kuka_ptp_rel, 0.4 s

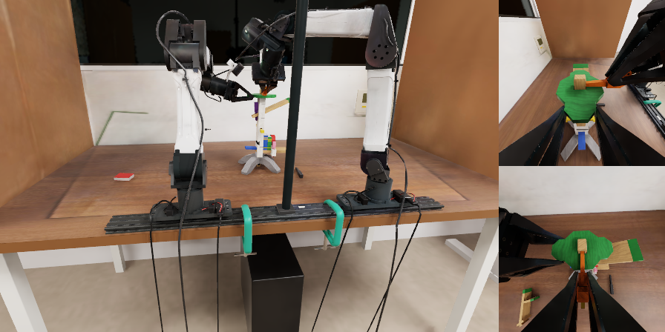R joints 54 96 99 -61 35 44, 320 12 302, 72 2 -69, -1 -100 -3, 13. L joints -5 107 92 -59 72 73, 370 59 276, 1 -96 -29, -100 -1 0, 39. Camera -597 174 378, 93 -11 -36, -12 -99 0

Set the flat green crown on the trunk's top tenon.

R: PTP_REL {A1 0.00, A2 -0.05, A3 -0.24, A4 0.15, A5 -0.03, A6 -0.04}
R: GRIP(0.3)
L: GRIP(28.6)
